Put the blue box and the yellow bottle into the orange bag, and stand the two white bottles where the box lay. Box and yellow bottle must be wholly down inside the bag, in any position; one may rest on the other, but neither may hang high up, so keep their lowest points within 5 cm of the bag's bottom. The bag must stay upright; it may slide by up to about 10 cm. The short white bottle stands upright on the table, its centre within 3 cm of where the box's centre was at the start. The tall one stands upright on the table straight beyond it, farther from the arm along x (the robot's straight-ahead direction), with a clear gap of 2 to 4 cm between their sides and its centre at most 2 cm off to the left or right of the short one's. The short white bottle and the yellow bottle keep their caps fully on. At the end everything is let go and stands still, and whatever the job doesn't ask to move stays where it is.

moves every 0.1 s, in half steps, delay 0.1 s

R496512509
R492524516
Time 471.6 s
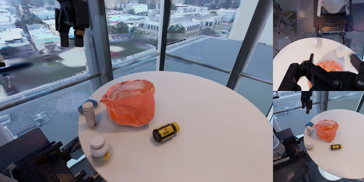C532 R453528343492595469427516566088e384453273

R480560540503496499500
R471592564507494498500
R458622585514488497500
R451640593517482496500
R448648596523478496500
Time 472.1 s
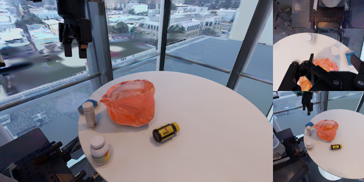C532 R450540353494596472423513562088e386453275

R448648594527474496500
R449648592529472498500
R450646590530470499500
R452648591527470502500
R453648589525470503500
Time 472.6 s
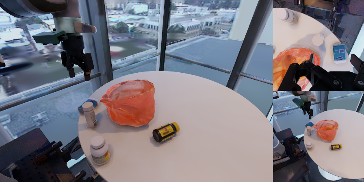C532 R441568371501599488413506549088e391452282

R459640578520476504500
R467632569516482504500
R477604549509488504500
R488578532505492504500
R496544520
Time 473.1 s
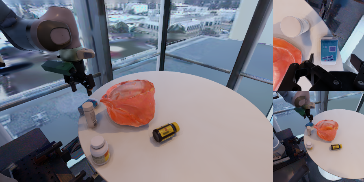C532 R433592383500600499408500539088e401453297

R502518516
R506502513
R508496512
R506496511
R506496507
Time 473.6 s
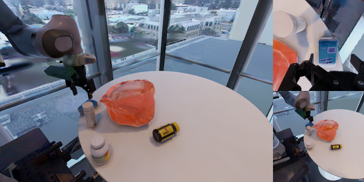C532 R433596384499600499408499538088e404454302

R503498503
hold
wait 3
R505508508
R509514516
R511530521
